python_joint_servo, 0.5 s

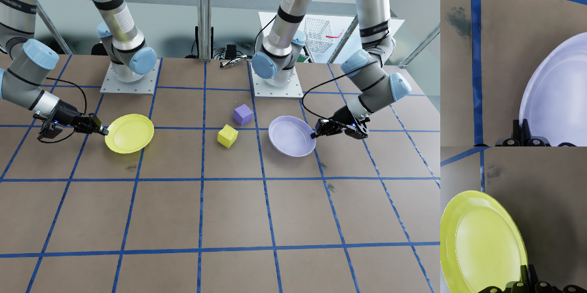R joints 46 -84 134 -113 -62 -51, 380 -379 60, 0 62 -79, 1 -79 -62, 4. L joints -44 -95 -132 -60 73 47, 379 458 64, 0 -42 -91, 1 -91 42, 5. Camera 814 22 708, -50 6 -86, 2 100 6
right.servo_j([0.804, -1.465, 2.337, -1.974, -1.075, -0.894])
right.gripper.move(0.004)
left.servo_j([-0.774, -1.660, -2.306, -1.053, 1.268, 0.815])
left.gripper.move(0.005)

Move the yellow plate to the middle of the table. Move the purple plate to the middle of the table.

right.gripper.move(0.000)
left.servo_j([-0.926, -1.680, -2.241, -1.061, 1.247, 0.714])
left.gripper.move(0.000)
